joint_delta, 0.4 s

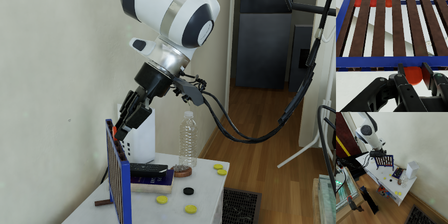R joints -18 6 5 -144 79 154 -122, 508 -77 259, 46 34 -82, -60 80 0, 31. Camera 164 537 524, 33 -89 -30, -94 -35 0

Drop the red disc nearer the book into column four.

R500493500497496499504513
